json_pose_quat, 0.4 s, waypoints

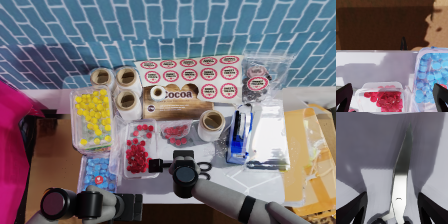R 430 -11 14, 0 0 -100, 100 -1 0, 55. L 307 166 141, 1 -5 -100, 2 100 -5, 89. Camera 280 5 978, 35 4 -93, 0 -100 -4
{"right": {"position": [0.430, -0.011, 0.014], "rotation": [0.001, -0.709, -0.705, -0.001], "gripper": 0.055}, "left": {"position": [0.307, 0.166, 0.141], "rotation": [0.005, 0.011, 1.000, -0.025], "gripper": 0.089}}

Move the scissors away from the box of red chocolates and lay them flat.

{"right": {"rotation": [-0.002, -0.704, -0.710, 0.001], "gripper": 0.015}, "left": {"position": [0.309, 0.168, 0.141], "rotation": [0.005, 0.011, 1.000, -0.026]}}
